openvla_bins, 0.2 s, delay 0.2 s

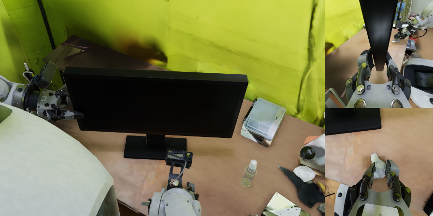R 54 235 912, 12 4 99, 99 12 -12, 29. L -226 4 894, 98 16 11, -5 76 -64, 31. Camera 863, 0 -66 -76

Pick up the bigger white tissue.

128 128 128 128 127 129 141 128 128 128 128 128 128 52
